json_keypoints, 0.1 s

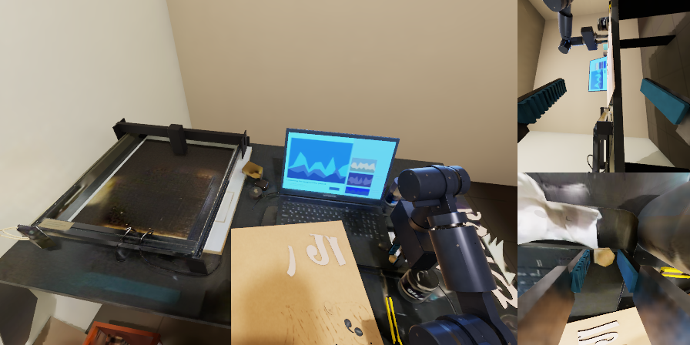R 522 -385 38, 1 1 -100, -100 8 -1, 34. L 218 89 12, 72 -68 10, 12 -2 -99, 92. Base. Camera 152 3 687, 75 1 -66, 1 -100 1
{"right": {"points": [521.6, -385.8, 158.2, 549.1, -386.8, 38.4, 495.5, -382.7, 38.1]}, "left": {"points": [131.1, 170.8, -0.3, 224.4, 87.6, -43.7, 211.4, 90.2, 67.2]}, "base": [0.0, 0.0, 0.000]}

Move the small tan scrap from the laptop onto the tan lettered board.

{"right": {"points": [521.6, -385.8, 158.2, 541.3, -386.2, 38.3, 503.3, -383.3, 38.1]}, "left": {"points": [130.8, 170.9, -0.5, 224.3, 87.8, -43.8, 211.3, 90.4, 67.1]}}
